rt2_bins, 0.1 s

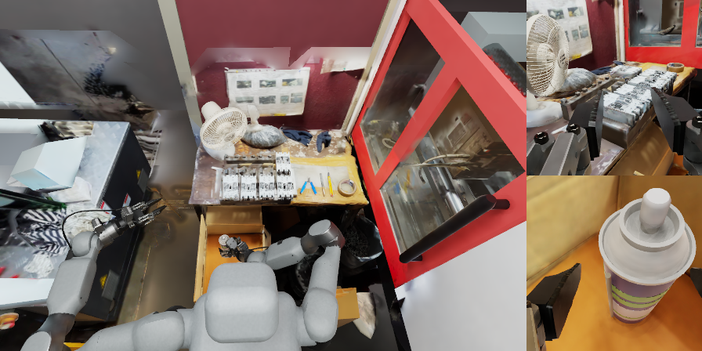R 442 131 -135, 54 54 -64, 71 -70 0, 84. L 458 353 282, 60 -80 -7, -80 -60 0, 37. Camera -83 -27 1283, 56 -3 -83, -2 -100 3

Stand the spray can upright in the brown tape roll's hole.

0 130 129 127 128 128 128 49 128 128 128 128 128 128 158
